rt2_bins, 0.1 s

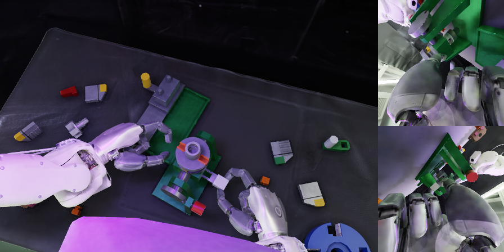R 365 -35 66, 33 81 -48, -93 38 1, 21, tips -42 -79 197, -41 -109 199, -21 -75 99, -2 -79 92, 15 -87 82. L 410 108 114, 11 -85 -51, 98 18 -8, 22, tips -44 81 196, -43 111 196, -20 75 102, 0 77 96, 19 83 84. Camera 187 3 796, 38 9 -92, 24 -97 0

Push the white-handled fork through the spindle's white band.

0 128 129 128 128 128 128 255 128 128 128 128 128 128 128 128 128 128 128 128 128 128 128 128 128 128 128 128 128 191 128 128 128 128 128 128 128 128 128 128 128 128 128 128 128
